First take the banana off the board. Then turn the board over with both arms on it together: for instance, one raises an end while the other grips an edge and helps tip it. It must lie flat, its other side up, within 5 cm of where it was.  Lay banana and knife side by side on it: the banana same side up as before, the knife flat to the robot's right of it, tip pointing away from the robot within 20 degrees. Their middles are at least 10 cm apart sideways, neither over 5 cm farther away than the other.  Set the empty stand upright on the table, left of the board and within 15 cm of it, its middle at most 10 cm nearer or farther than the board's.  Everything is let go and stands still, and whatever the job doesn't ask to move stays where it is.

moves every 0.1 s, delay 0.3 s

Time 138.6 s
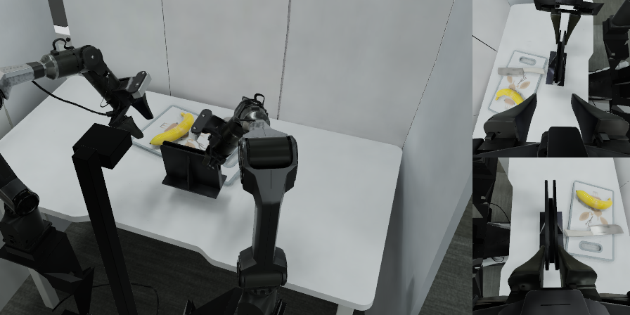C542 R481718487455585526535490593020 L443702501551586497475511404063

R498493501 L508497491500507499500
R499494501 L506499494499505500500
R499496500 L505500496499503500500
R500497500 L504500497
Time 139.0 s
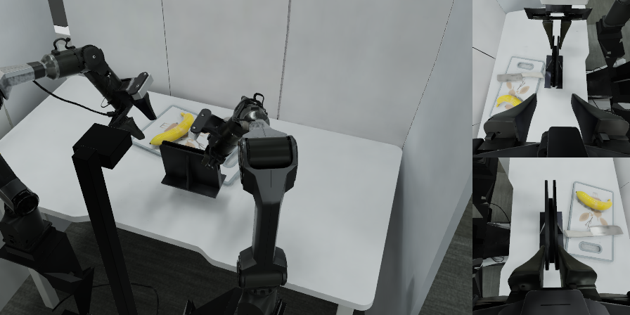C542 R481718487455585527535489593020 L445701498552585494468513406063

R500497500 L504500498
L504500498
L504500498
L503501498
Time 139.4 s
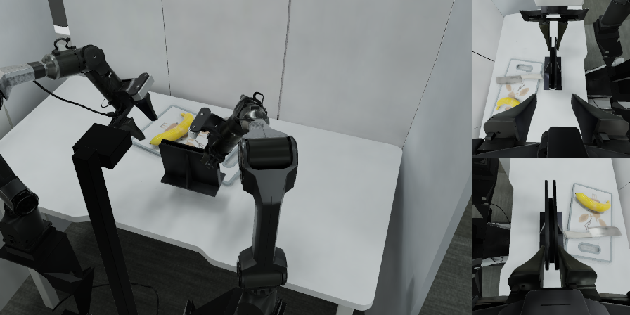C542 R480717487455585527534489593020 L445701497552585493466514407063

L502501499
hold
hold
hold
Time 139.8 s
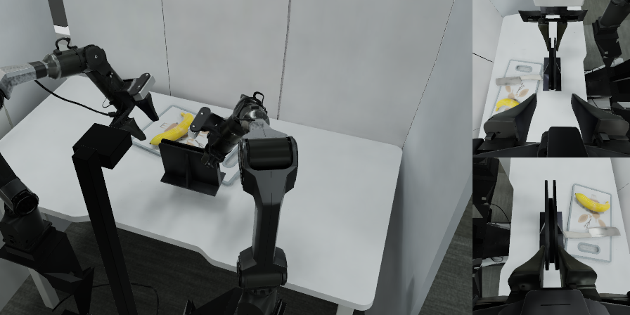C542 R480716487455585527534488593020 L446701497552585492465513407063

hold
L510502499500500500492
L520504498500500500492
L526510498500499500490
L526514500501498500494
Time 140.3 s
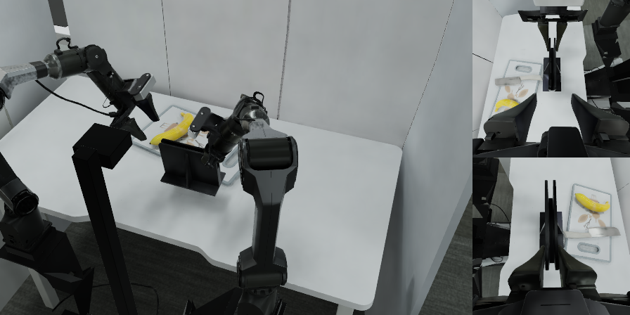C542 R480716487455585527534488593020 L447701497552585492465513407062

L522520503502497500491
L518523504502498499493
L512527505502498499500
L507531503
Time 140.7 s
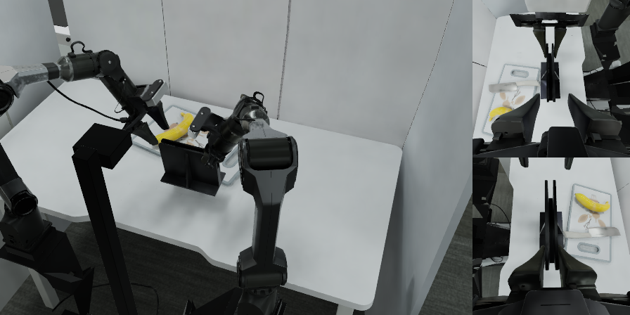C542 R480716487455585527534488593020 L454705494551585489463510408050

L504527502
L503521502
L502512502501498500460
L501507502501498500460
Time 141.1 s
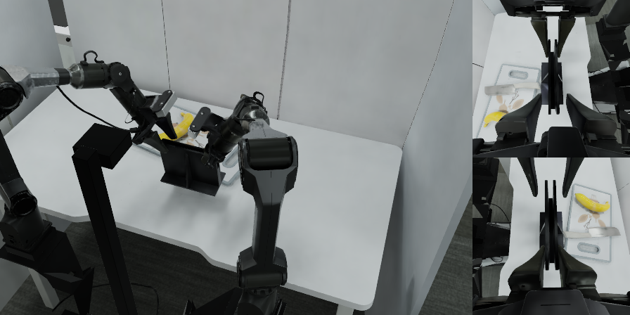C542 R480716487455585527534488593020 L458713495551585490464511408045

L499504502501499500469
L499504501501499500481
L499504501501499500481
L498504501501499500481
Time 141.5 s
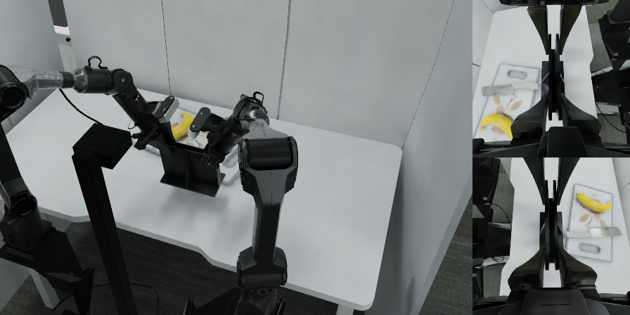C542 R480716486455585526534489593020 L459716495552585491464512408020

R500500501501500500537 L498503501
R500500501501499500537 L498503501
R500500501500500501529 L498501501
R500503500499500500509 L501497503
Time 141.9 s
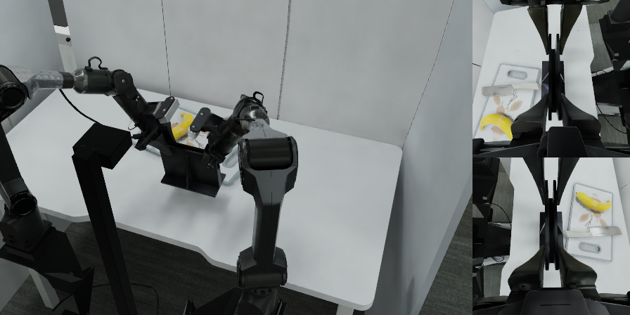C542 R481716486455585526534489593023 L459716495552585491464512407020

R501503499 L502495504
R501503499 L502496503
R501503499 L502496502
R507495495500507503500 L496494504
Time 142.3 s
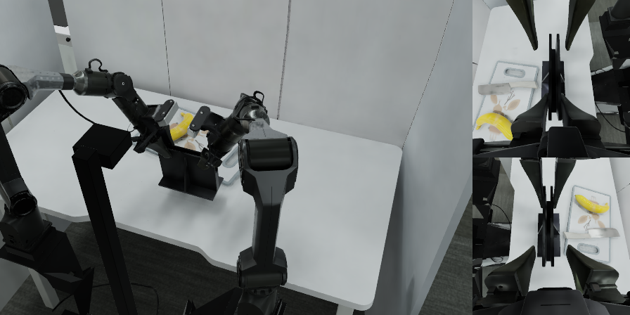C542 R480715487454585527534488593055 L458718494551586491464511407019

R513487491500514505500 L490492506
R519480487501519507500 L479487512499492499490
R523477485501522508500 L469484516498484499490
R517485489501515506500 L475489509497486500490
R518486488500515506500 L473492511496485501490
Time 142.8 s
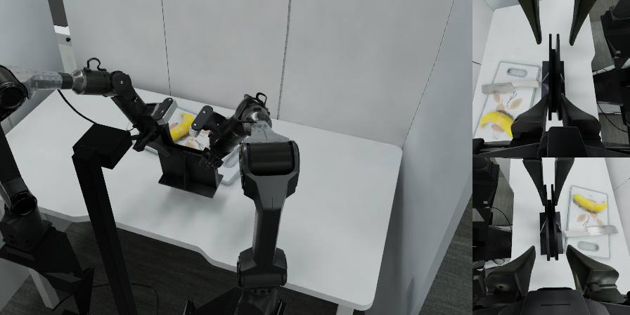C542 R482713485454583531540489591055 L457717496552585493465513407019

R521486485500516507500 L470492515496483501490
R519488486500514506500 L473493512496485500490
R520488483499514506500 L472493516496484500490
R522488479499514507500 L470494519496483500490
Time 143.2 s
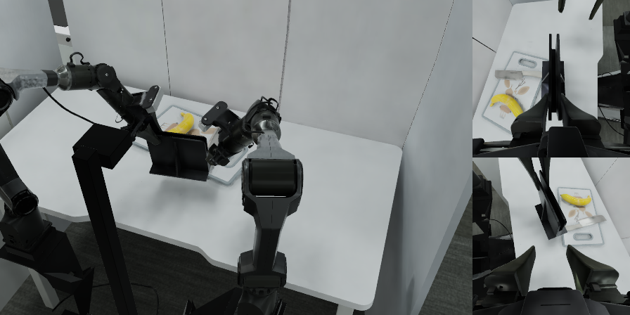C542 R488707481455580541557490582055 L449712502554584501481513403019

R521489480499513507500 L472495517496485500490
R512494485499508505500 L471496521496484500490
R504499492498504503500 L470497523496484500490
R501502495 L472498522496484500490
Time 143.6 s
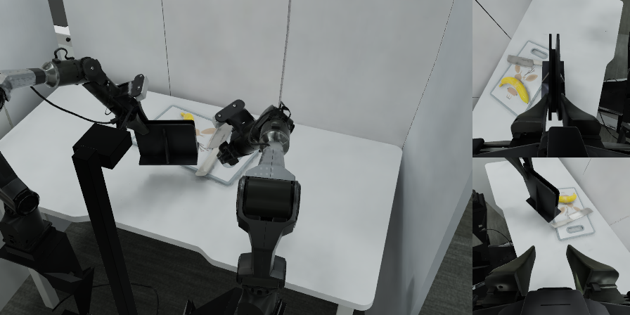C542 R496701477458576550570492571055 L441709510553584510500512401019

R500503496 L472497525496484500490
R500502496 L472497527497483499490
R499502496 L474497526497484499490
R499502497 L474499529497483499490
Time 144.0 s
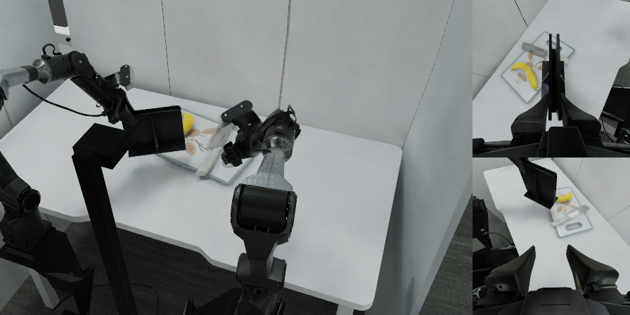C542 R498700475459575552574494567055 L430708519550584518520509402019

R500501498 L474501532497482499490
L476502530497484499490
L475505532498483499490
L475506534498481499490
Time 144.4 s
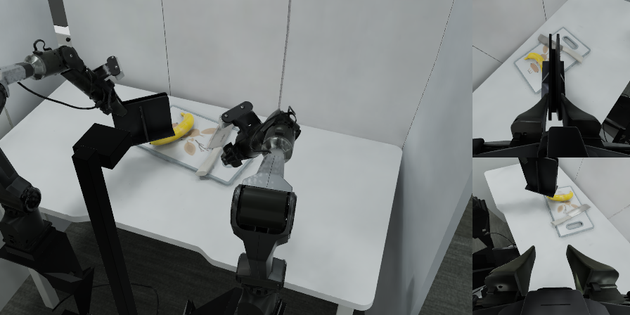C542 R498700474458575551574496567055 L423708528548584525536507407019

L478505531499483499490
L478507532499481499490
L477510534499480499490
L481509528499483499490
